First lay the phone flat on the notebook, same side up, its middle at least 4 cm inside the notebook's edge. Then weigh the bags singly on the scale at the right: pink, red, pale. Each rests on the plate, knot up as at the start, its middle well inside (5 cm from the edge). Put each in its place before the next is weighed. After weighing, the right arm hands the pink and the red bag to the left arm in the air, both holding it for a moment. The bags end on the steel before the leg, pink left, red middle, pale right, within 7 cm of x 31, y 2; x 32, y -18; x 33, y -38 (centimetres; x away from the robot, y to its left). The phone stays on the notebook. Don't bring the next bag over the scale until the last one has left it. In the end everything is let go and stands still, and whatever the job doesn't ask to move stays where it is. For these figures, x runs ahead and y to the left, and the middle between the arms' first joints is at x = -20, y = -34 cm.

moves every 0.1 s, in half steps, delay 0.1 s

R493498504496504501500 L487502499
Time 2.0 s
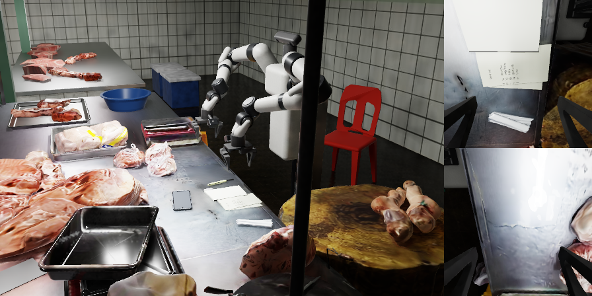C520 R481665744498600499406498465089e512579815 L517669661504600502593496536089e582580627

R489502507494508501500 L474500494500502502500
R473498515485520508492 L444504491505506503500
R468500520480528509492 L417504488507508504500
R449496535474538513488e534466520 L392508488508510506500e437526505
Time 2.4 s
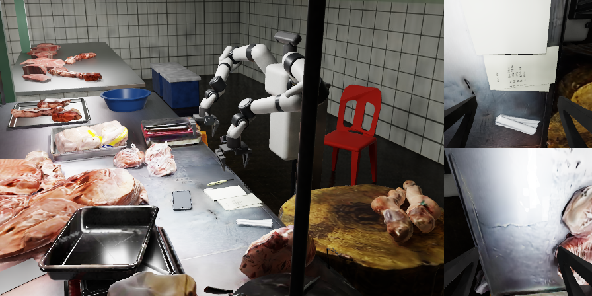C520 R475663745492599492404490475083e514577817 L510670660503600504594496533089e579582627

R444496539468542512493e535460518 L378510491510512506500e428532510
R428488543467546516488 L366504490510512508500
R424484542468548520492 L362500491511514510500
R436492541467546516487 L373520494512514505500
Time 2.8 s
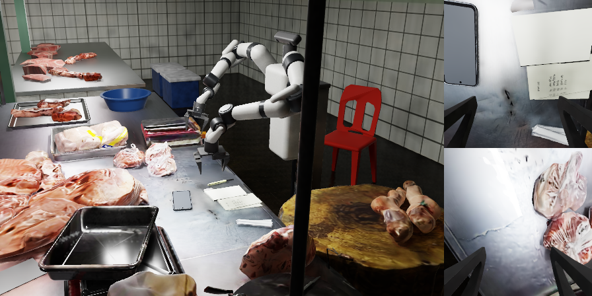C520 R461658751472592471404475513065e521571821 L482672656498599511597499524089e564590629

R438496540467546514492 L379536495511512503500
R430490542467546516488 L403550501509508502500
R432490540467546516493 L427558506505504503500
R432492542467546516488 L457548509
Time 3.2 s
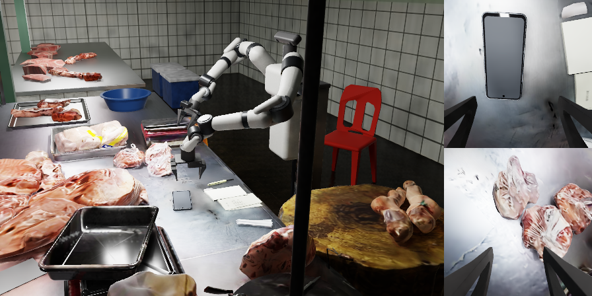C520 R449655757454581463415472544052e524569822 L464680653497599516598500519089e552600635

R432492542467548516493 L475532506
R436504534473542515489 L484510504
R440516525476534512493 L488498501
R462530505483518506500 L491492498
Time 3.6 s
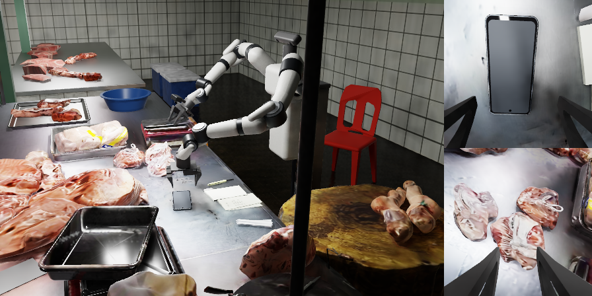C520 R435652765434566464436475573037e523571822 L461686654498599517598498518089e547605638

R481536497492508502500 L493494496
R495528495 L493494496
R497514497 L493494496
R498506500 L493494496
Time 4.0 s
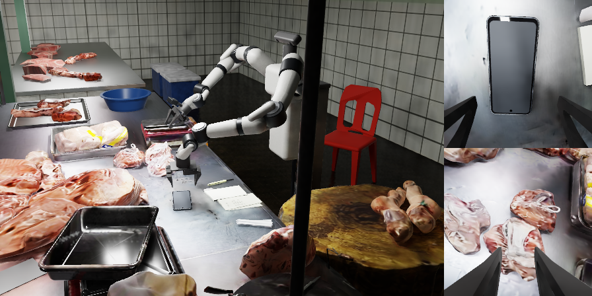C520 R431656764430563465441479578035e520576822 L461686654498599517598499518089e547605638

R500508502 L495496497
R500508500
R500508500
R502508501
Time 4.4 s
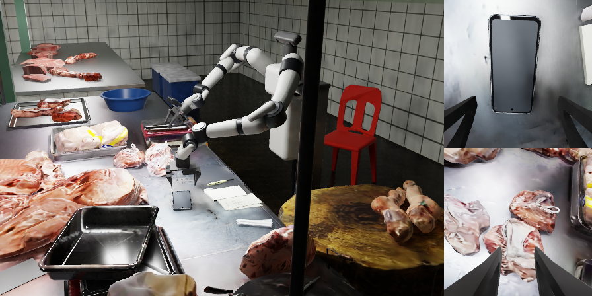C520 R430656764430562465442479578035e519577822 L460686654498599517598499519089e547605638

R502506501
hold
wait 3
L497512505502502500500
L494524508502504500500
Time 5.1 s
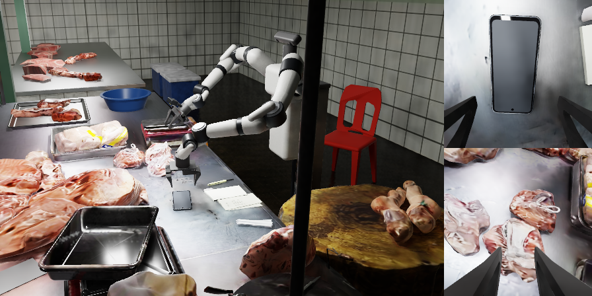C520 R430657765430562465442479578035e519577822 L460686654497599517598499518089e546605639

L491550515500506498500
L491572523501508498500
L496564524503506497500
L499544519
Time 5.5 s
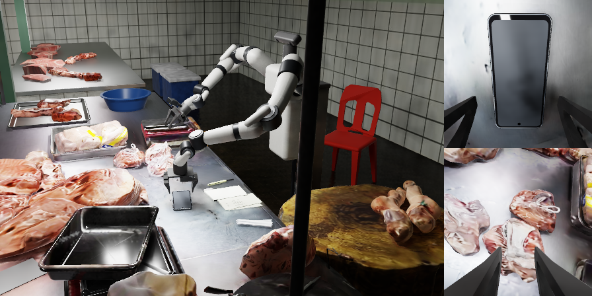C520 R430657765430562465442479578035e519577822 L458697656499598517599498514089e543610643

L500520508
L499504502
hold
hold
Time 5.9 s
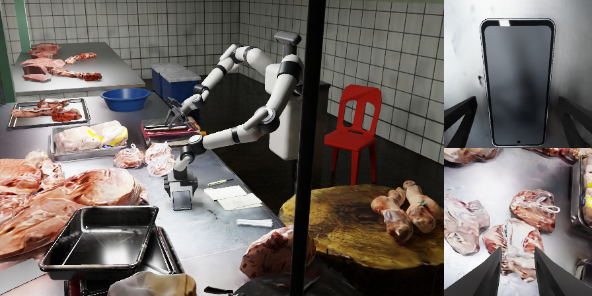C520 R430657765430562465442479578035e519577822 L458699657499598518599498514089e542613645

L502510501499498502500
L502520501
L506528500
L507530502
L505518503500500498475
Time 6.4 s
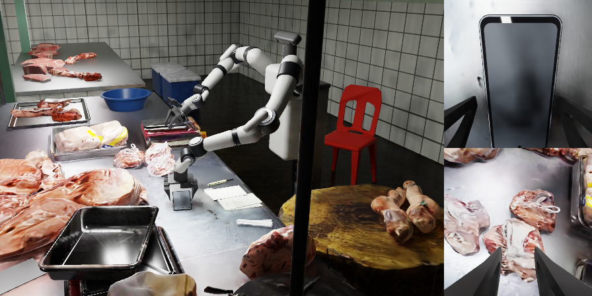C520 R430657765430562465442479578035e519577822 L458702657498599517599500515089e542614645

L500506502500500500475
L499502502500500500487
L500500502500500500487
L500500502500500500488
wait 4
L500488500
L500474500
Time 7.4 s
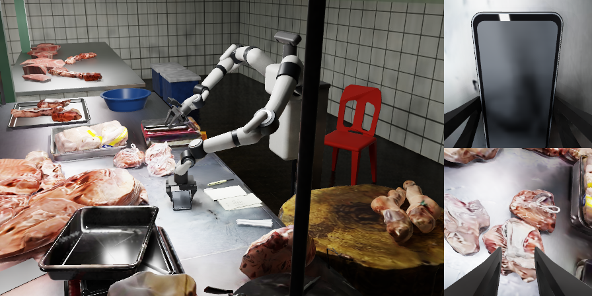C520 R430657765430562465442479578035e519577822 L458704657498599517599500515078e542614646

L511442501
L516414500
L562430509
L605462517
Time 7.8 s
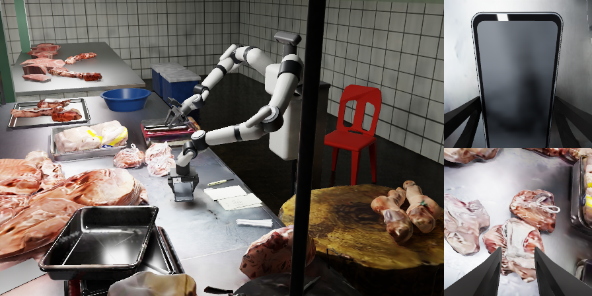C520 R430657765430562465442479578035e519577822 L462690660496598517599502514078e549608639

L640496523
L643504518
L634500518
L630496525
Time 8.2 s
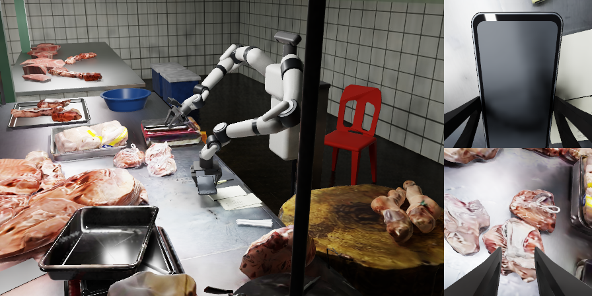C520 R430657765430562465442479578035e519577822 L486691667497598517599500514078e562601631

L614510521
L599524517
L555544507
L523554501
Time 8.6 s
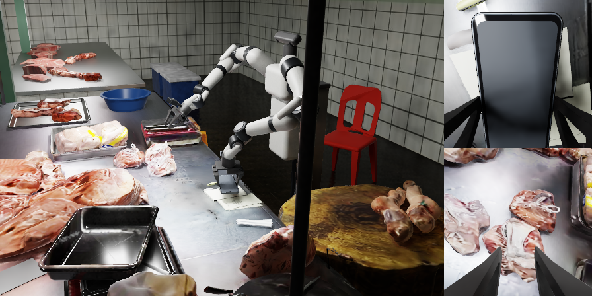C520 R430657765430562465442479578035e519577822 L507693672498598517599500514078e573597627

L499546496
L495530503
L493512506
L491502506
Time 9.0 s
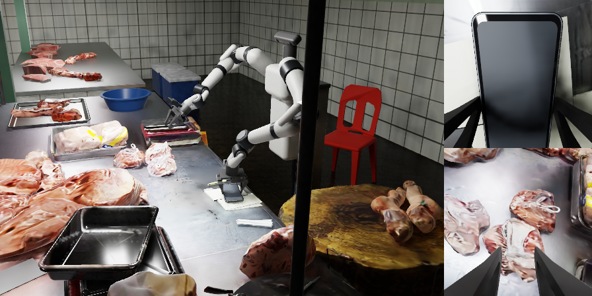C520 R430657765430562465442479578035e519577822 L510701671499599517599499515078e573601628

L497500503502500500514
L496500501502500500513
L496500501502500500511
hold
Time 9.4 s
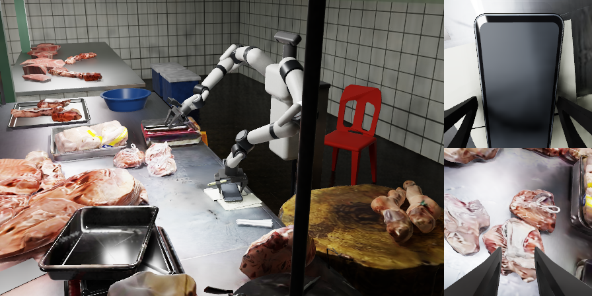C520 R430657765430562465442479578035e519577822 L509701671498599517599500515088e573602628

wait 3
L500486500
L500472500
L499436496502500501500
L498408484502498501500
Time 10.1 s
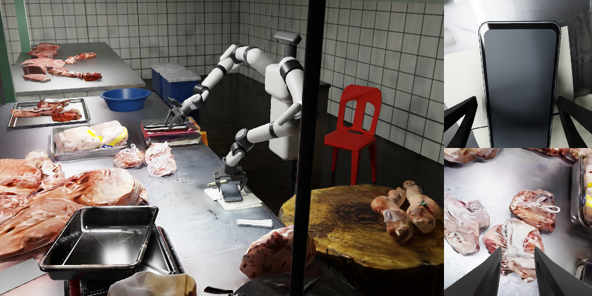C520 R430657765430562465442479578035e519577822 L508698673498598519599499514088e574599628

L488390451511492510489
L478384427522488515489
L476398397529482518479
L475410385531478519486
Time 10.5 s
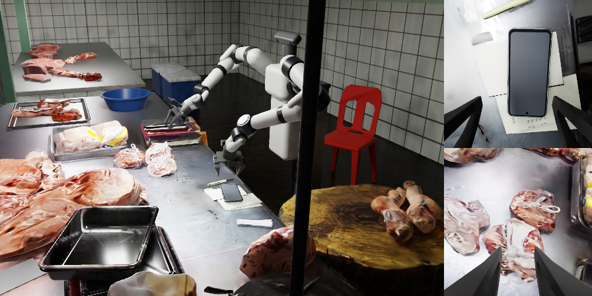C520 R430657765430562465442479578035e519577822 L504677666490594532598504518074e582586626

R497512497 L476418380534476520479
R493522496 L478420388538478519487
R487548491 L479430400533482517483
R482564486498500499500 L483438414528484514490
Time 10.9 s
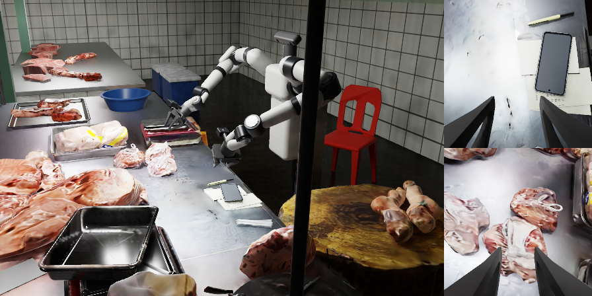C520 R429662764430563465442478578035e517581821 L497657641468578553592513536045e591576626

R486556485 L491458447521490509491
R492540485e482526486 L498476466514494505500
R494514491e489508490 L503492487507498502500
R494496493 L501498496
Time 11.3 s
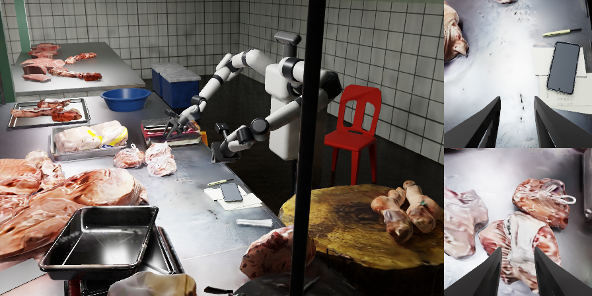C520 R428672763431564466442480579035e514587819 L495651633461570560590513542036e591576626

R492488494
R497492495
R497494497
R499494496
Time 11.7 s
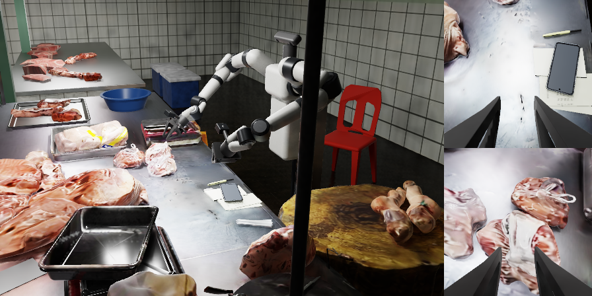C520 R427672764431564466442480579035e514588818 L495651633461570560590514542036e591576626

R497496497
R500496498
hold
hold
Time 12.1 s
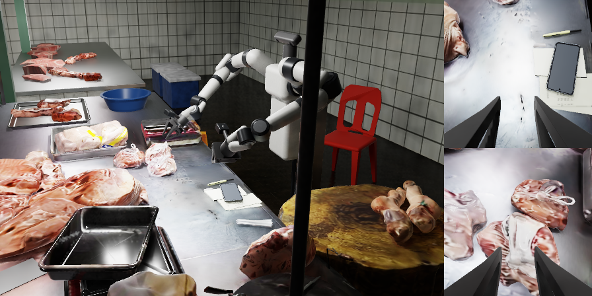C520 R427671763430563466442480579035e513588818 L495651633461570560590514542036e591576626

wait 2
R495508495
R492516492500498502500
R486528485
R483538488500496500500
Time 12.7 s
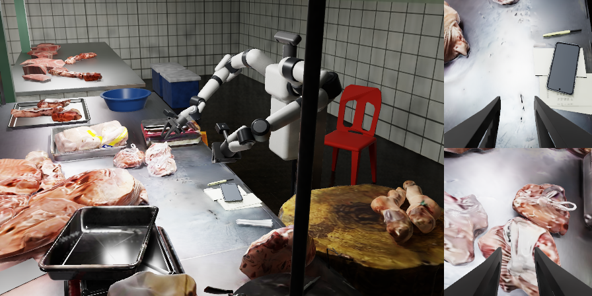C520 R425671761430562465442478578035e512589818 L495651633461570560590514542036e591576626

R484542487
R486540487
R491534490
R496528491
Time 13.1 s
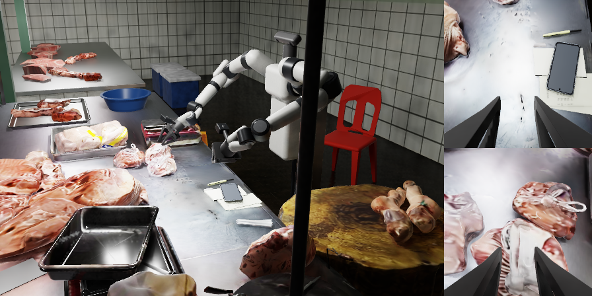C520 R422678760430562464441478578035e510595815 L495651633461570560590514542036e591576626

R499516494498500500464
R498506499498500500464
R498504500500500500478
R500504500500500500489
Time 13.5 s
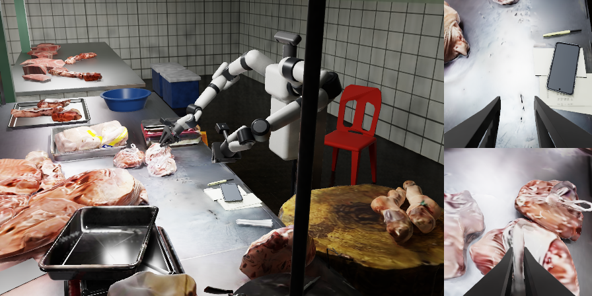C520 R421680759430561464441479578011e509598814 L495651633461570560590514542036e591576626

R500504500500500500489
R500504500500500500490
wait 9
R502502501
hold
hold
R500490502
R500476502
R500440502
R502414508
R492368510
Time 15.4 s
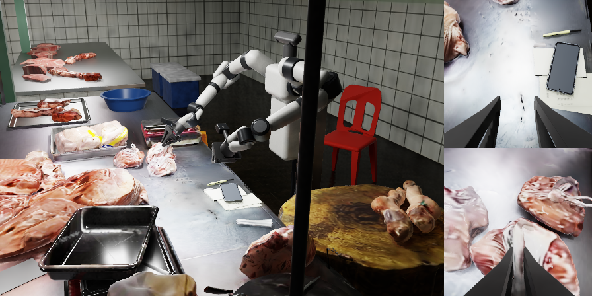C520 R425679759433565464440480577010e511594815 L495651633461570560590514542036e591576626

R480328509499500511490
R473326540498506515490
R475350574499512513490
R481408616500522510490
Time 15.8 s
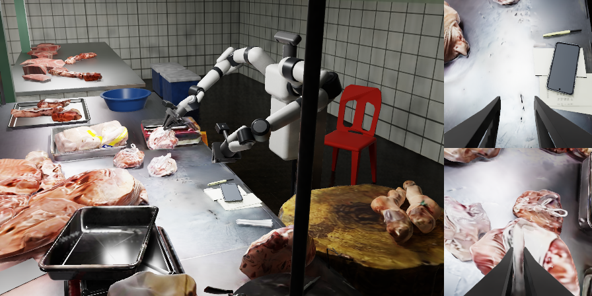C520 R426657764433565464440482578010e517579820 L495651633461570560590514542036e591576626

R482444634502526510490
R483464638500526508490
R480466637498524509490
R479462639500526510490
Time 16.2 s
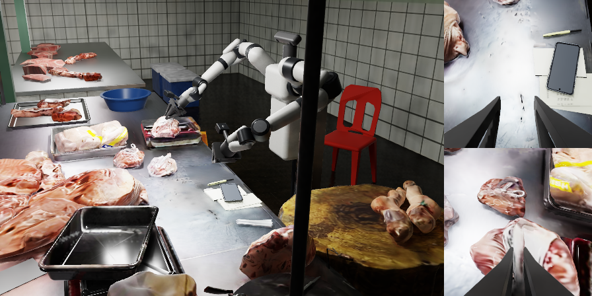C520 R426653788428565476453481586010e524570823 L495651633461570560590514542036e591576626

R477460640500526510490
R478462637500526510490
R478462637501526512490
R480462637500526510490
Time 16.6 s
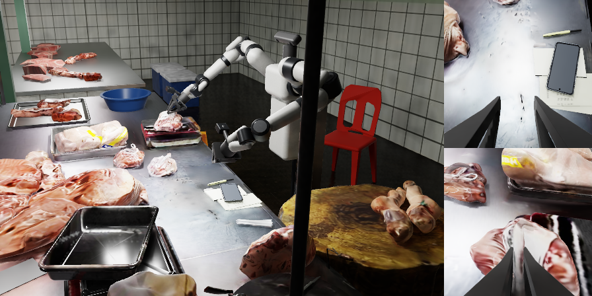C520 R425653815425565489469480593010e527567823 L495651633461570560590514542036e591576626

R479460641500526510490
R477464631503524512490
R474466620503522514490
R476488570501512512490
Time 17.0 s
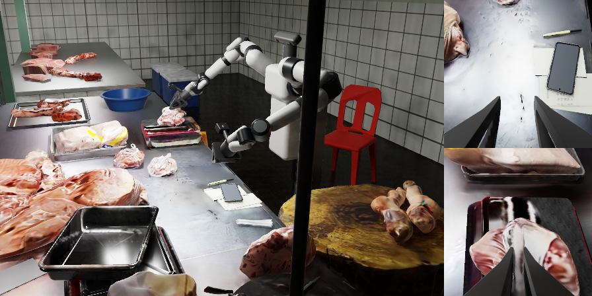C520 R425654842424565503485479597010e527568824 L495651633461570560590514542036e591576626

R480508526499504511490
R479508499498500509490
R478498495498500509490
R484494496500500506490
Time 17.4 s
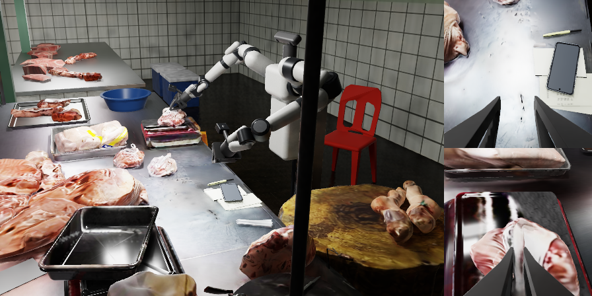C520 R423658849423563507490478597010e524573824 L495651633461570560590514542036e591576626

R489492497
R488488495497500505526
R488486493497500505526
R490486494499500504522
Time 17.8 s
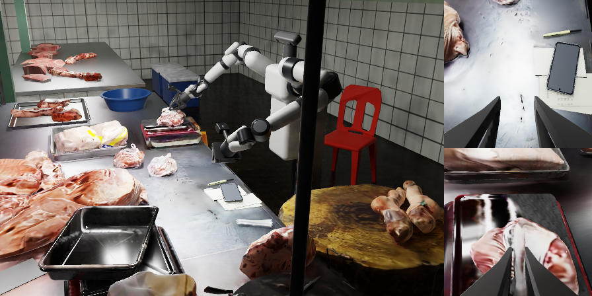C520 R422658849422562507490478597022e524573824 L495651633461570560590514542036e591576626

R495490495
R498494499
R498496500
R498496500
R504490499
R508484500
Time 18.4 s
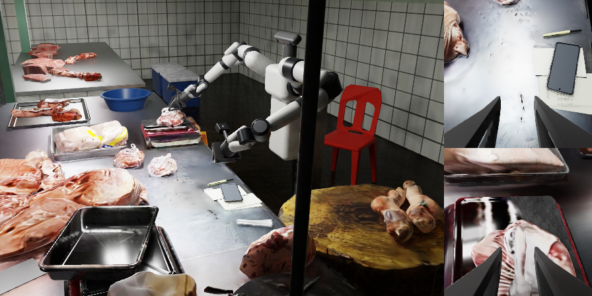C520 R422657849421562506491478597035e524573824 L495651633461570560590514542036e591576626

R517468502500500498500
R528460505499502496500
R524464506
R518476506
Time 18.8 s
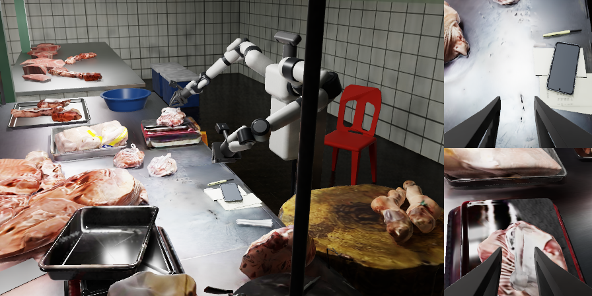C520 R424651849421561506491479597035e527568824 L495651633461570560590514542036e591576626

R511494503
R508504500
R504506499
R504506499
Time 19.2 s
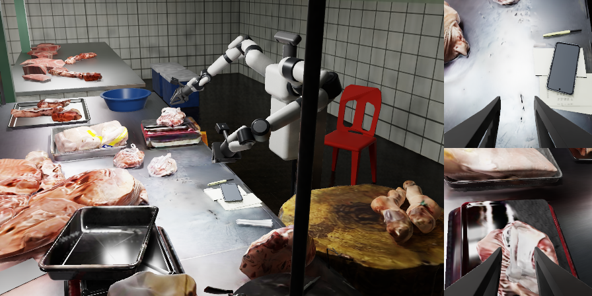C520 R426648849421561507492478597035e529566824 L495651633461570560590514542036e591576626

R504506499
R504506499
R504504499
R504504499
R501502498
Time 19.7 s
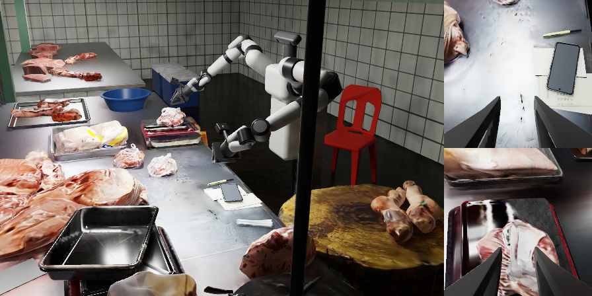C520 R426649849422562507491479597035e529566824 L495651633461570560590514542036e591576626

hold
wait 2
R496512501498502499500
R495528503
R488542501498502499500
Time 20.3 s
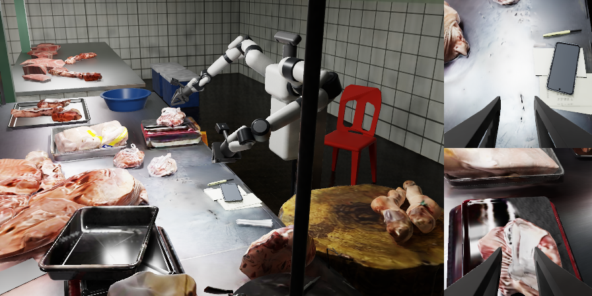C520 R426650849422562507492479598035e528567824 L495651633461570560590514542036e591576626

R484546502
R481540499
R481532499
R488518501498500500464
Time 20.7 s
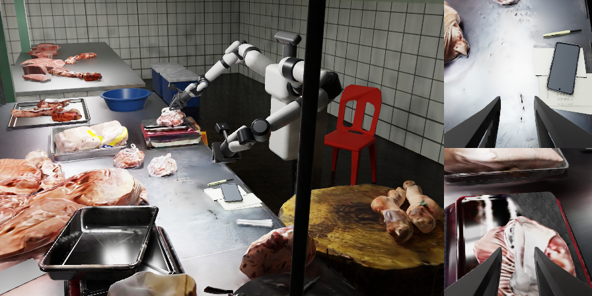C520 R423658849423563507493481598035e524572824 L495651633461570560590514542036e591576626

R494506500500498500464
R499500502500500500478
R498500500500500500489
R498500500500500500490
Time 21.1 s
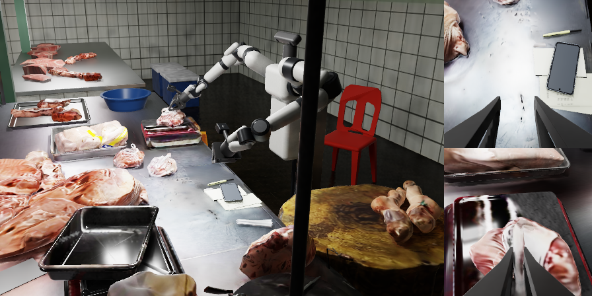C520 R422659850423563507493481598010e523574823 L495651633461570560590514542036e591576626

R498500500502498500490
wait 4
R500486498
R501474496
R507446486500496500490
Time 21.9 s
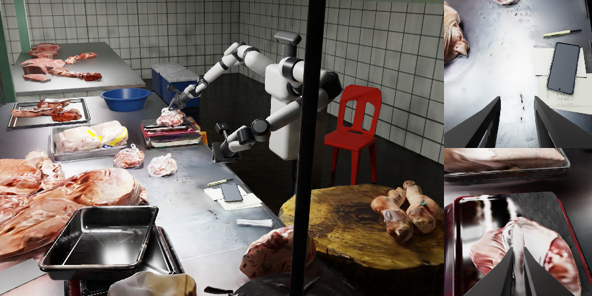C520 R422659849424564506492481598010e524572824 L495651633461570560590514542036e591576626

R508414473500494502490
R509412436502480508490
R506416408503468514490
R514440389503460514490
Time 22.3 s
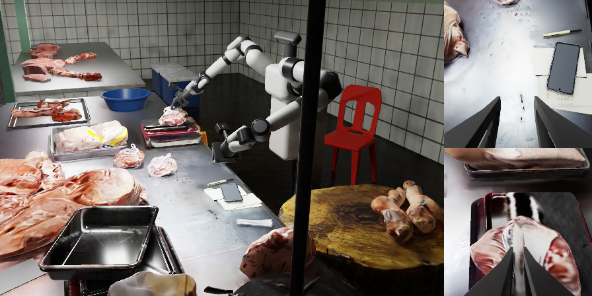C520 R427653836426567496480484597010e528566824 L495651633461570560590514542036e591576626

R519458384502460510490
R517462376500460510490
R512456375499460513490
R513454377499458513490
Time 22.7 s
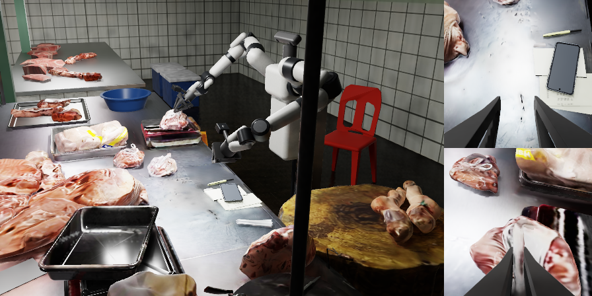C520 R434652810430567475453484587010e533562823 L495651633461570560590514542036e591576626

R515460377501458512490
R516464374499460511490
R517468368498458509490
R517470362498458509490
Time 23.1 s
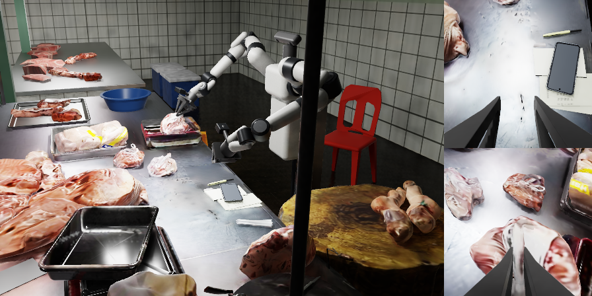C520 R440650785440566455430483569010e533561823 L495651633461570560590514542036e591576626

R517470360496458509490
R516470358496456509490
R516472358496456509490
R518472357496458509490 L494496510
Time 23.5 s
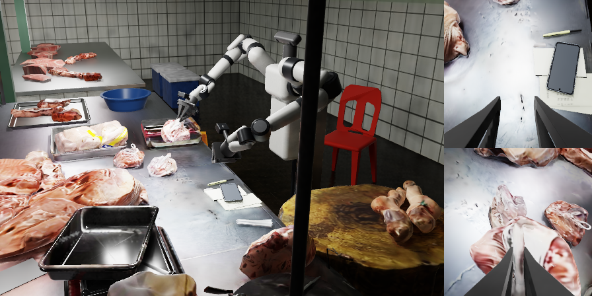C520 R446650759456566439413483545010e528566823 L495651633461570560590514542036e591576626

R523474352494456508490 L488490519502502501500
R524474350494454508490 L471480548505504505500
R523474352494456508490 L453468569508506508500
R525476352494456508490 L436456598513510511500
